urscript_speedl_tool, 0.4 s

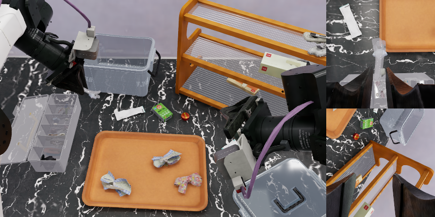R 132 475 376, -68 59 43, -46 -80 38, 47. L -195 536 526, 66 75 -1, -6 3 -100, 15. Camera 734, 0 76 65, 100 0 0

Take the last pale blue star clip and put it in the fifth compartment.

speedl(in_tool([0.001, 0.000, 0.003, 0.00, 0.01, 0.00]), a=5) # right
rq_move(127) # right
speedl(in_tool([-0.116, -0.049, -0.028, 0.10, -0.32, 0.00]), a=5) # left
rq_move(220) # left
